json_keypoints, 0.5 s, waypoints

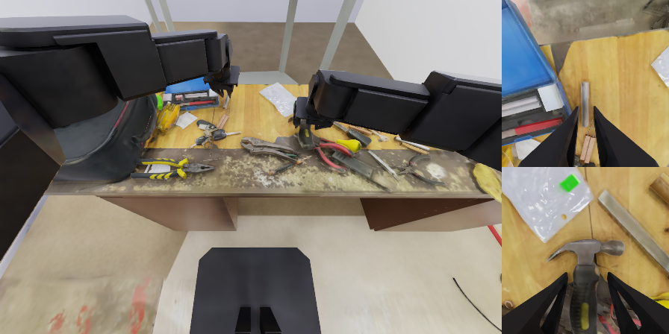R 599 -153 23, 24 -3 -97, -11 -99 0, 59. L 734 107 36, 25 -2 -97, -12 -99 -1, 22. Base. Camera 220 25 418, 50 -1 -87, 0 -100 0
{"right": {"points": [570.6, -150.0, 139.7, 603.9, -114.0, 23.2, 594.7, -192.7, 23.2]}, "left": {"points": [704.4, 109.0, 151.9, 731.8, 85.5, 35.5, 736.7, 127.6, 35.9]}, "base": [0.0, 0.0, 0.000]}

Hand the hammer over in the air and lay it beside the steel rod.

{"right": {"points": [571.9, -149.3, 139.3, 605.9, -113.4, 23.1, 596.9, -191.6, 22.9]}, "left": {"points": [704.5, 109.3, 163.5, 732.3, 85.1, 47.2, 737.5, 128.3, 47.6]}}
